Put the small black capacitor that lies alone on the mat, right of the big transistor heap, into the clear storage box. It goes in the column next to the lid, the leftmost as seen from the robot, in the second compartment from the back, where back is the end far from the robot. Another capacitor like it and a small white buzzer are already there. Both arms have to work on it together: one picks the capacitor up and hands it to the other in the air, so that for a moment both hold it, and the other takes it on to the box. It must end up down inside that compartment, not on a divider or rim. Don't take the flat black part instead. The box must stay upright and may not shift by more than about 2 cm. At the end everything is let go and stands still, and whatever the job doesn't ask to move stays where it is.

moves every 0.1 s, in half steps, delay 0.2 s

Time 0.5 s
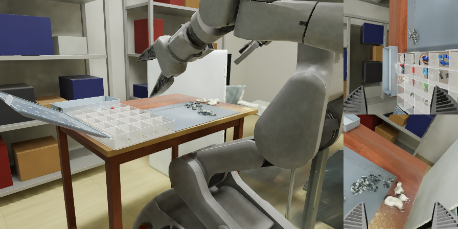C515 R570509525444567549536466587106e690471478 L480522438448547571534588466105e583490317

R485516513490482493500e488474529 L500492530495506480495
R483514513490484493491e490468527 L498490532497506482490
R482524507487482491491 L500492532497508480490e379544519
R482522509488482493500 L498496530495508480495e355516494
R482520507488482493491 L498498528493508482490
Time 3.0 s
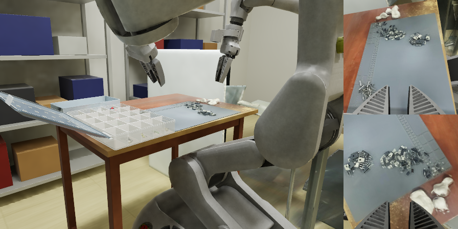C515 R553535533477597496476498597028e645465517 L490528466531577556570521432027e484474338

R481492513504500492500 L493494516500504492500
R483492511504500494500e471456514 L499492514500502492500e485474515
R483490513506500496490 L503494512500502492491e483466513
R483490513504498496490 L491494511500502496491
R487494511504498496500 L495494510500502494496
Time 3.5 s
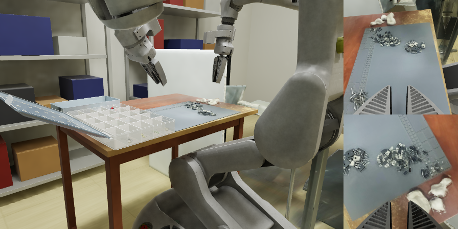C515 R551536534486599497474499597023e635457521 L491528469540575552569512429022e479468343

R488496509502498496500 L501496510500504494500e487478517
R492502504502500494500 L503496510500504494500e485470515
R490500507502500494500 L491490511500500498500
R490498505 L493492510500500496500
R492498504502498496500e482474503 L500498508
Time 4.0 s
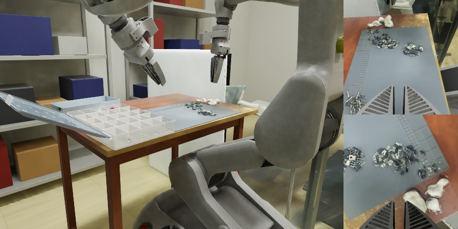C515 R549537536491600499473499596015e630453522 L491529471545574550568508427015e476463347

R496502504e482470503 L502498508500502496500e489474513
R486492509504498498500 L502500506498502496500e487468513
R488496507 L486488509500500498500
R492500502500500496500 L493490510
R496502502500500494500e478480501 L502496508500502494500
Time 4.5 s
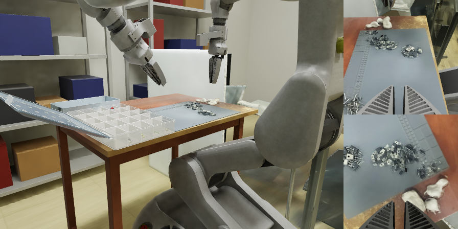C515 R547537537495600499472499596015e625448523 L491529472548573548568504427015e474460350

R494500504e478476501 L504498506500504494500e491484515
R488496507504498498500 L502498508e491478515
R490498507502498496500 L489488511502500500500
R496500502 L494492506
R496496504 L502496502
